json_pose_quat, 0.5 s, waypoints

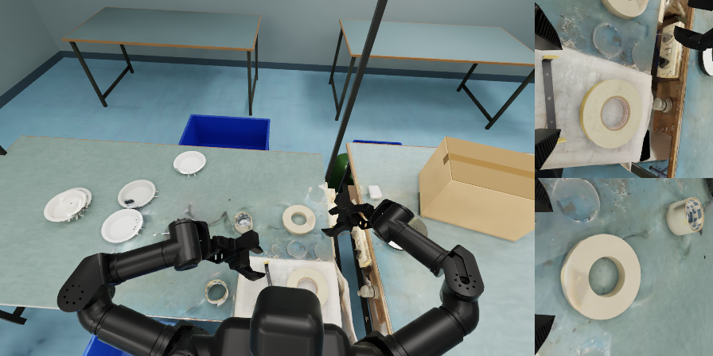R 535 -190 101, 26 60 -76, 92 -39 1, 94. L 304 64 168, 11 -66 -74, -98 -17 1, 79. Camera -65 49 1087, 65 2 -76, 6 -100 3
{"right": {"position": [0.535, -0.190, 0.101], "rotation": [0.190, -0.781, -0.520, -0.290], "gripper": 0.094}, "left": {"position": [0.304, 0.064, 0.168], "rotation": [0.235, 0.715, -0.599, 0.275], "gripper": 0.079}}

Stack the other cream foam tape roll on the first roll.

{"right": {"position": [0.547, -0.104, 0.054], "rotation": [0.176, -0.771, -0.561, -0.244]}, "left": {"gripper": 0.080}}
